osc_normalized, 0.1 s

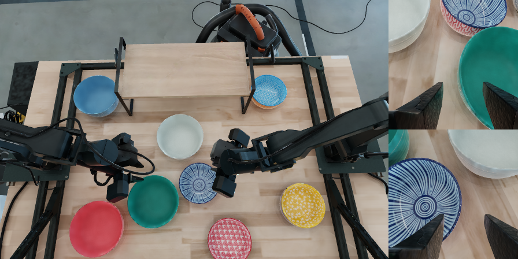R -38 -64 97, 14 55 -82, 93 -36 -8, 37. L -61 162 107, -13 -62 -77, -97 -9 23, 37. Camera -199 -1 829, 35 0 -94, -3 -100 -1

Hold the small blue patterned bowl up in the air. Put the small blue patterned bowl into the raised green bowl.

[0.003, 0.037, -0.059, 0.000, 0.000, 0.000, 0.27, -0.005, -0.052, -0.055, 0.000, -0.004, -0.005, 0.26]
